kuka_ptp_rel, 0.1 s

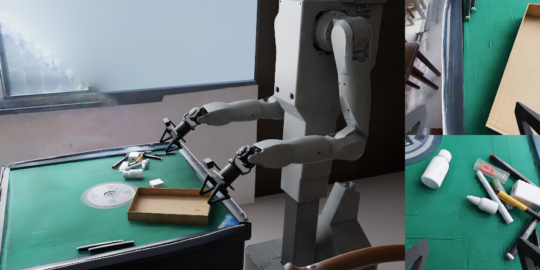R joints 6 -10 -1 97 -1 -41 0, 586 -309 113, 76 -10 -65, 0 -99 15, 89. L joints -6 8 -1 -98 0 40 1, 594 267 127, 78 4 -62, -4 -99 -12, 89. Torso joints -170. Base. Camera 1101 1590 882, -33 -88 -34, -94 35 0

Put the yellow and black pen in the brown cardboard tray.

L: GRIP(88.6)
SET_base({forward 4.3, left 2.7, turn_left 0.00})
